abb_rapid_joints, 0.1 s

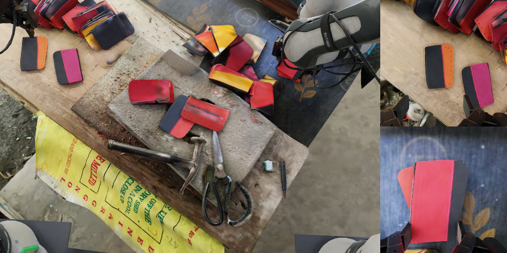R joints -2 29 10 -127 -12 154 48, 531 -293 16, -1 -2 -100, -50 -87 2, 67. L joints 24 12 -18 -133 6 143 -6, 515 442 124, -1 0 -100, 11 -99 -1, 82. Camera -1 1 876, 37 -2 -93, 5 -100 4
T_ROB_R: MoveAbsJ [-1.8,28.6,10.4,-127.3,-12.4,153.7,48.1], vmax, fine, tool0;
T_ROB_R: g_MoveTo 66.5;
T_ROB_L: MoveAbsJ [24.3,11.6,-17.9,-132.9,6.4,142.8,-5.5], vmax, fine, tool0;
T_ROB_L: g_MoveTo 82.0;

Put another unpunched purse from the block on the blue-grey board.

T_ROB_R: MoveAbsJ [-1.5,28.9,10.3,-126.7,-12.4,153.5,48.1], vmax, fine, tool0;
T_ROB_R: g_MoveTo 46.8;
T_ROB_L: g_MoveTo 82.3;
